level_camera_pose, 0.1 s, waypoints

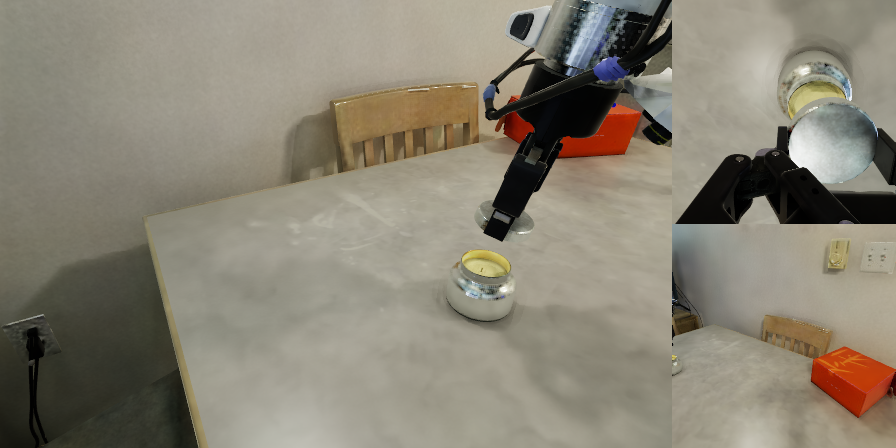R 189 226 395, -17 98 11, -55 0 -83, 63. Camera 353, 0 51 86, 100 1 0
R547557349483598511445500417063

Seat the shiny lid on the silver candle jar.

R547557349485598510444500417022
